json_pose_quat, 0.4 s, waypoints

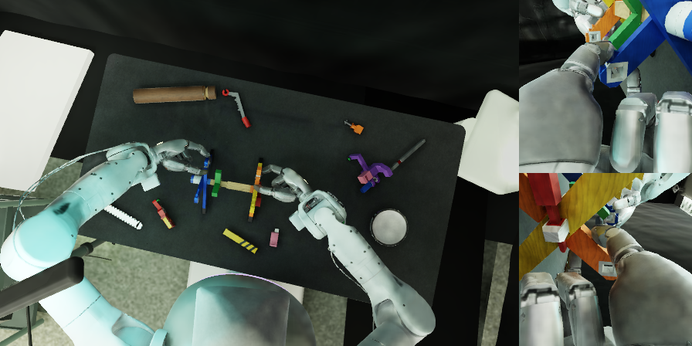R 402 22 112, -20 96 -22, -74 0 68, 23, tips -48 -80 197, -46 -112 198, -27 -79 96, -7 -82 91, 12 -87 82. L 421 174 133, -35 -87 -35, 70 0 -71, 27, tips -51 76 194, -50 115 195, -26 78 96, -7 82 92, 11 86 82. Camera 381 10 1287, 4 1 -100, 16 -99 0
{"right": {"position": [0.402, 0.022, 0.112], "rotation": [0.185, -0.377, 0.683, 0.598], "gripper": 0.023, "thumb": [-0.048, -0.080, 0.197], "index": [-0.046, -0.112, 0.198], "middle": [-0.027, -0.079, 0.096], "ring": [-0.007, -0.082, 0.091], "little": [0.012, -0.087, 0.082]}, "left": {"position": [0.421, 0.174, 0.133], "rotation": [0.091, 0.429, 0.701, -0.563], "gripper": 0.027, "thumb": [-0.051, 0.076, 0.194], "index": [-0.050, 0.115, 0.195], "middle": [-0.026, 0.078, 0.096], "ring": [-0.007, 0.082, 0.092], "little": [0.011, 0.086, 0.082]}}

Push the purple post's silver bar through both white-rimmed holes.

{"right": {"position": [0.402, 0.023, 0.112], "rotation": [0.184, -0.377, 0.683, 0.597], "gripper": 0.039, "thumb": [-0.051, -0.074, 0.199], "index": [-0.048, -0.117, 0.199]}, "left": {"rotation": [0.094, 0.423, 0.704, -0.563], "gripper": 0.000, "middle": [-0.026, 0.078, 0.097]}}
